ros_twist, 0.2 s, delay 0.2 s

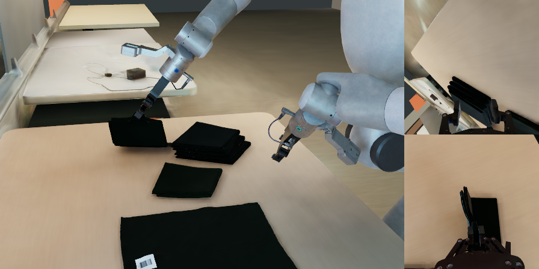R 589 -238 127, 58 -17 -79, -28 -96 0, 9. L 251 -27 88, 3 -73 -68, 53 59 -61, 50. Camera 635 941 545, -17 -91 -38, -98 19 0

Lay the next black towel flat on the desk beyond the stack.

right_twist: {linear: {x: 0.086, y: 0.059, z: -0.104}, angular: {x: 0.02, y: 0.01, z: -0.01}}
right_gripper: {position: 0.000}
left_twist: {linear: {x: 0.000, y: 0.000, z: 0.000}, angular: {x: 0.00, y: 0.00, z: 0.00}}
left_gripper: {position: 0.050}
